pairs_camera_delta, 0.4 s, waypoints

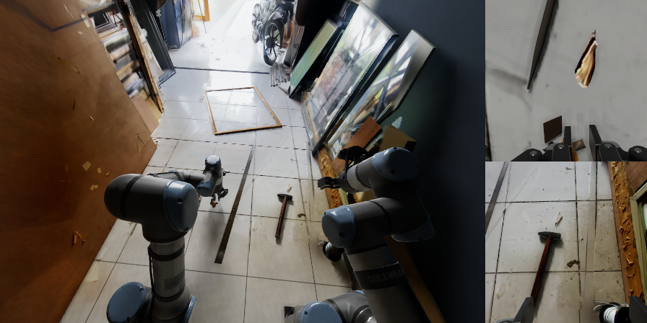R 334 98 709, 0 30 95, 99 10 -4, 88. L -150 217 1131, -3 70 71, 100 8 -4, 20. Camera 986, 3 -70 -71

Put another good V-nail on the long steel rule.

L: position x=-2 y=+20 z=-6 rotation rx=+0.0 ry=+0.0 rz=+0.1 grip=-1
